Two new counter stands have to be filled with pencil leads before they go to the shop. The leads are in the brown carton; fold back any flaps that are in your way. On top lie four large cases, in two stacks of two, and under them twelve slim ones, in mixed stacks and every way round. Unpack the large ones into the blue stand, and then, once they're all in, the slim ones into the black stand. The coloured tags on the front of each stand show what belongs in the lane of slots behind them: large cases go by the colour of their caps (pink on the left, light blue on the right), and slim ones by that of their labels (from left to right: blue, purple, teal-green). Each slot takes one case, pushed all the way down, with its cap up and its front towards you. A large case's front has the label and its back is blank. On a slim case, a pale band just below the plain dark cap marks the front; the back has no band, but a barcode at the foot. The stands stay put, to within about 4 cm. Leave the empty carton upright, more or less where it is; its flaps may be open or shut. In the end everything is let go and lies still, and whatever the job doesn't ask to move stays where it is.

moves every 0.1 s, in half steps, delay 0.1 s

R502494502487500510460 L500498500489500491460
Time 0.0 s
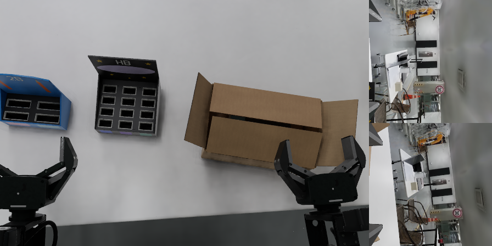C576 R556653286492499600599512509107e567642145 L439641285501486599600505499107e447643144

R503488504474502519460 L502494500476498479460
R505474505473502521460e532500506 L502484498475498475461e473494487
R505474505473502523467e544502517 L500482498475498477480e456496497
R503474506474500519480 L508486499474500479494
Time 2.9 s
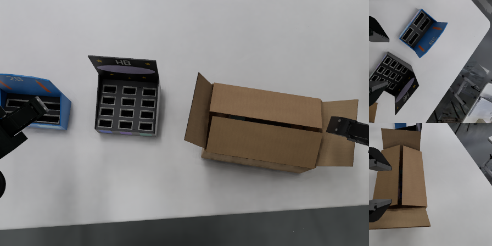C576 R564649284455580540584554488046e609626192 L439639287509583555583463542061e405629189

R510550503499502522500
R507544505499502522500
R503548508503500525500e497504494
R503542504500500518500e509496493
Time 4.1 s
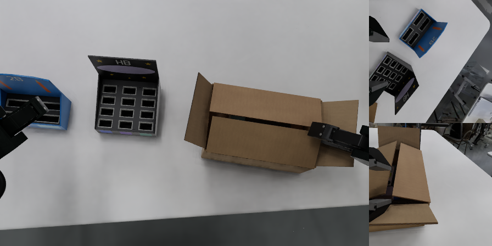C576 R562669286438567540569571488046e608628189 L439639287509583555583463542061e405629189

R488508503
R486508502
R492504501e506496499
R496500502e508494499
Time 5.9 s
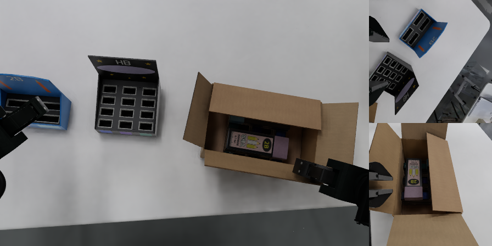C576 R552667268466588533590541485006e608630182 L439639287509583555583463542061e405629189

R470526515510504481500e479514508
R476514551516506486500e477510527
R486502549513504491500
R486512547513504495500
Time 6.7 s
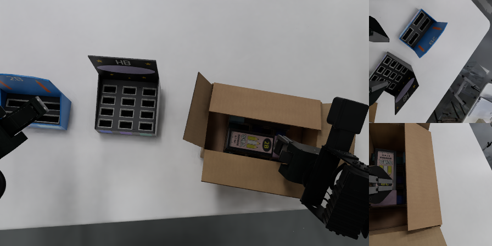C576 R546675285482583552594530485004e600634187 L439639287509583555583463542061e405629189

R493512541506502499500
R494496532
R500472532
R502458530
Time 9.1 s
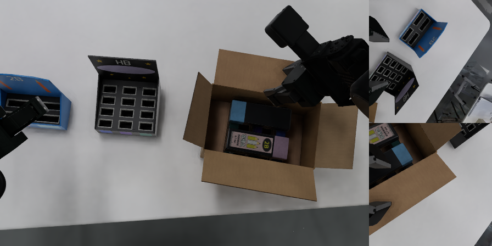C576 R544668308473593524561498579053e599594231 L439639287509583555583463542061e405629189

R487506470509464489500
R485512470509464489500
R491514473509468489500
R491512475507472491500
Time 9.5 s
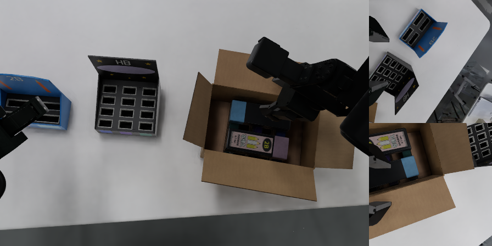C576 R541670302475594524539487591053e603592230 L439639287509583555583463542061e405629189

R494510481507478493500
R497506490504488497500
R497504490502490496500
R495504489502488496500
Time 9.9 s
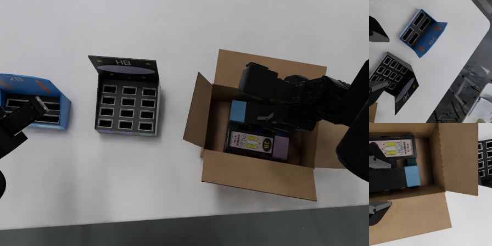C576 R541671300475594524528483595053e605591229 L439639287509583555583463542061e405629189

R493506487504486497500
R497506490505486495500
R495506487503486494500
R497502494502492498500
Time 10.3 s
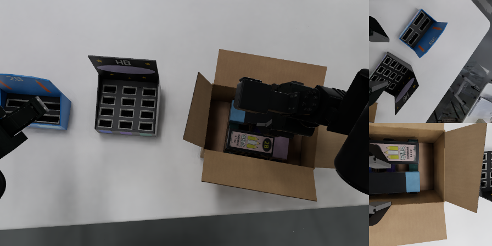C576 R539673297476594524517480596053e606590228 L439639287509583555583463542061e405629189

hold
hold
hold
hold
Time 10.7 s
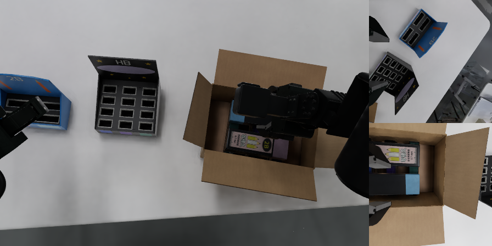C576 R539673297476594524517479596053e606590228 L439639287509583555583463542061e404627188

Le476482495
Le453462492
L502500496e447454492
L502502496e447448492
Le442438493
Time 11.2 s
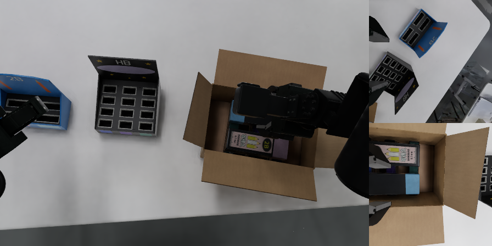C576 R539673297476594524516479596053e606590228 L439639287509583555583463542061e397621188

Le440430495
Le442422497
L496502498e444416497
L494504497e448412500
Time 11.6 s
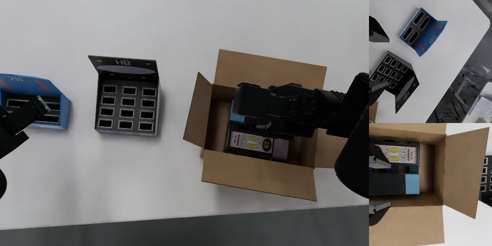C576 R539673297476594524516479596053e606590228 L440639287510583555583463541061e389611188

L492504499e454410501
L490504499e457408503
L488504499e461404503
L486504496e472420501
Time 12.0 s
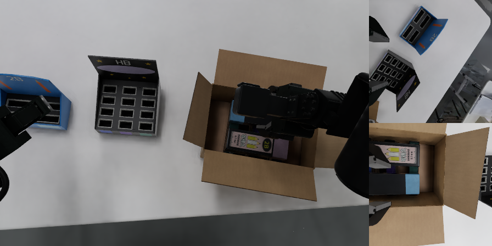C576 R539673297476594524516479596053e606590228 L441639287510583555583463540061e383599189

L482504496
L484504498
L488504499
L490502499
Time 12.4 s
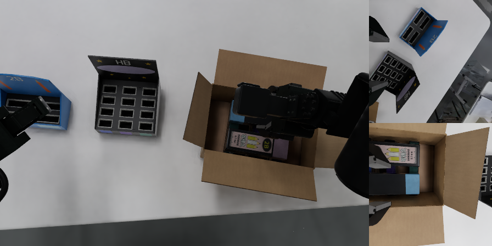C576 R539673297476594524516479596053e606590228 L440639287509583556583463542061e381593189

L496504498
L498504498
L498504498
hold
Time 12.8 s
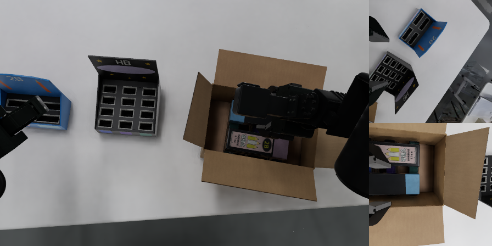C576 R539673297476594524516479596053e606590228 L439639287509583555583463542061e380592189

hold
hold
hold
R504504500500498498500
R508510501502498498500
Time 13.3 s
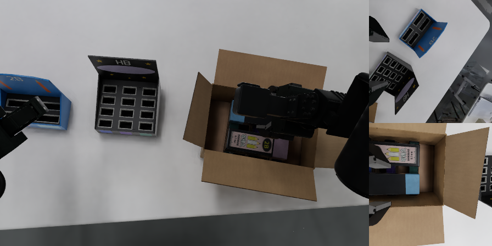C576 R539673297476594525516479596053e606590228 L439639287509583555583463542061e380591189

R512514497
R514514498502500498500
R512514497
R511514495500498500500
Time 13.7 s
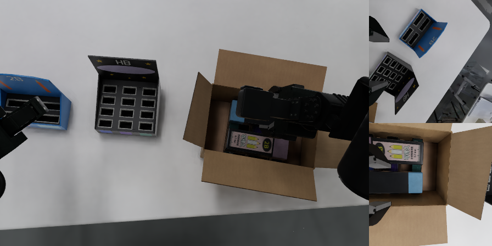C576 R541675297476593526515477596053e607590227 L439639287509583555583463542061e380591189

R510514497502498500500
R514516498
R515516496500498498500
R512516497
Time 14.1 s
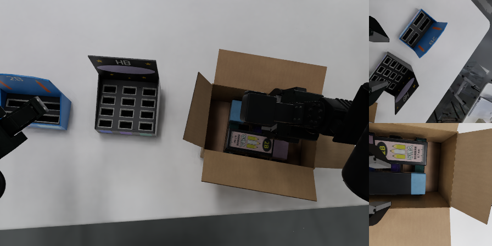C576 R543677297475593528513475596053e608591226 L439639287509583555583463542061e380591189

R512516499502500498500
R512516499
R508518499
R506518503
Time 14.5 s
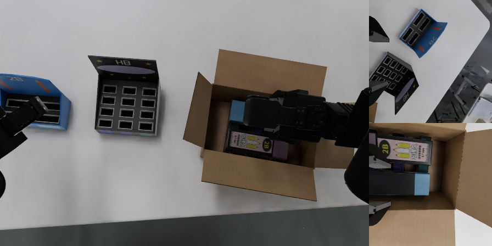C576 R545679297476593529513474596053e609592225 L439639287509583555583463542061e380591189

R504518502
R502518500
R502518500
R502518502
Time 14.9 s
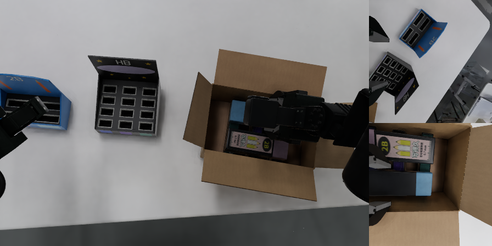C576 R545682298476593529513474596053e608593225 L439639287509583555583463542061e380591189

R502518502496498500500
R502518502
R504516502496500500500
R502514498482500500500
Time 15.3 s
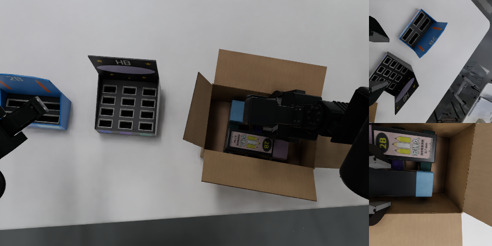C576 R545685299475593527513476596053e606594226 L439639287509583555583463542061e380591189

R502512498471500503500
R501502506484502502479
R503500506496502500479
R500502500500500500486
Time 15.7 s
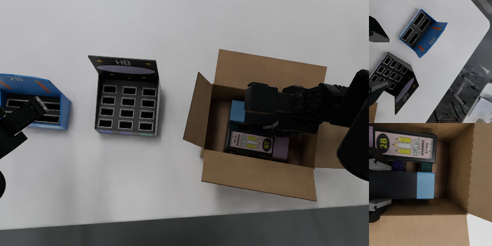C576 R545686298474595515513488598046e603594228 L439639287509583555583463542061e380591189

R502502500500500500487
R502502498498500500487
R502502498498500498487
hold
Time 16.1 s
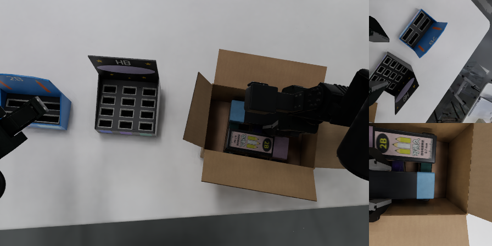C576 R545686299474595515513488598046e603594229 L439639287509583555583463542061e380591189

hold
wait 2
R501472492 L519490492507510495500
R500444484 L538482486513520491500
R495450493 L526488487508514497500
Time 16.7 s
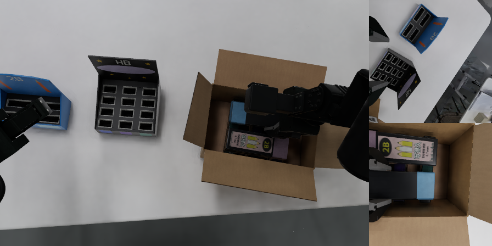C576 R546682296475596514513489599046e605592228 L443637286516580558584458534061e379589188

R493446495 L519490490508510499500
R496434485 L525486491511514495500
R493420487 L530486487511516495500
R495446495 L515492492506508499500
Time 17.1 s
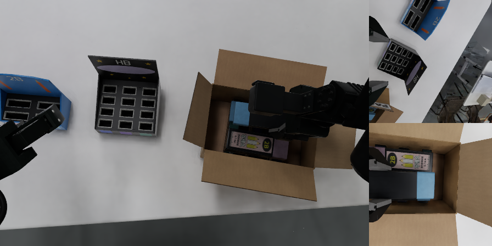C576 R545671293475596514513489599046e609587227 L448635283524575562585453523061e378586185

R487448490497498508490 L521490490508512497500
R483438478490496513490 L536482488513518493500
R485446490497496510490 L528486487509514495500
R477460487492494517490 L530486487511514495500
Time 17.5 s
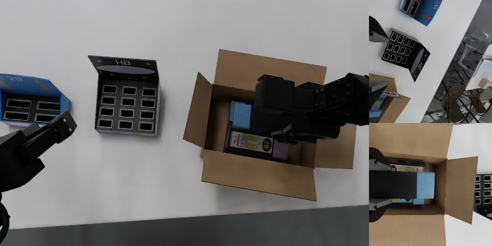C576 R543661290470595510512494599046e611583226 L454632281533570563585449512061e377584183

R465462474481488526490 L538480484517520494500
R466460478479488528490 L545478479517524492500
R466460478479490528490 L545480481515524492500
R464462478476490529490e498518498 L545482481515522494500
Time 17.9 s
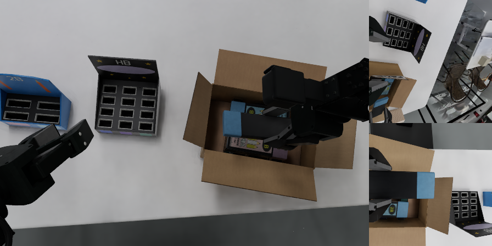C576 R535654284452587491502512599046e612583225 L463627278548559565582443491061e376581181

R464462478476490529490e494520499 L545482479515522494500
R461464475478490530490 L547482477515524492500
R463462475478488530490 L545482479515524492500
R463462475476488529490 L545482479515522492500
